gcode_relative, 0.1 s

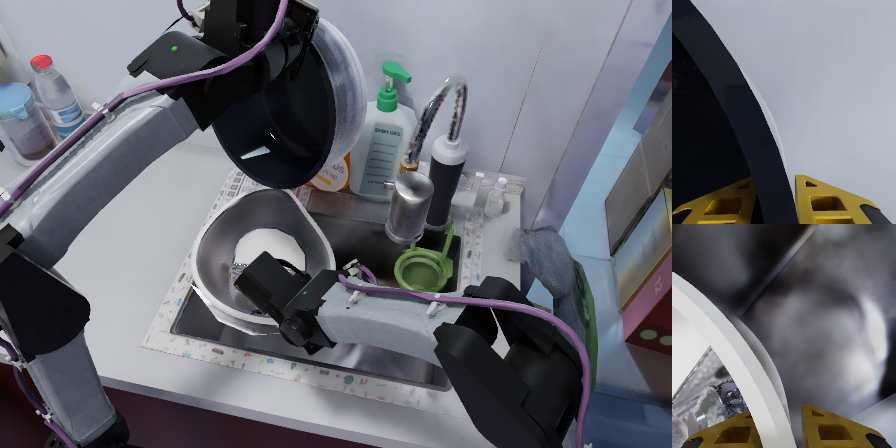R 287 84 246, 61 8 -79, -55 -68 -49, 12. L 473 135 628, 96 -4 -26, 23 -35 91, 11. Camera -141 -40 981, 63 13 -76, 20 -98 0

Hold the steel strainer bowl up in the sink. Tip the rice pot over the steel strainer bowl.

T1 G91 G1 X3.9 Y-3.5 Z-1.6 A-1.1 B1.0 C1.7 S0.0
T2 G91 G1 X-7.1 Y22.8 Z-20.9 A5.3 B6.2 C-0.3 S0.0
